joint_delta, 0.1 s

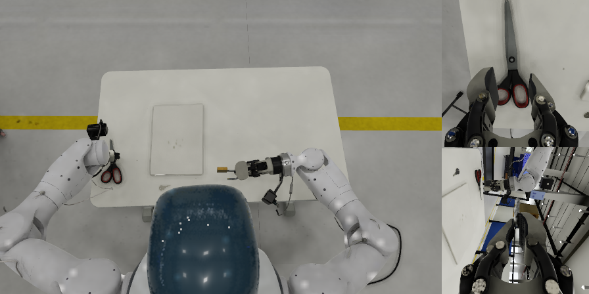R joints -45 -41 26 -80 -124 24 -70, 368 -83 219, -19 98 -3, -17 0 99, 7. L joints 36 -29 -18 -85 4 30 -51, 460 389 47, 27 5 -96, 15 -99 -1, 45. Camera 29 -18 1306, 36 -1 -93, 2 -100 2

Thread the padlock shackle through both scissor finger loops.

R500500500500500500500493 L481460510573505458461492
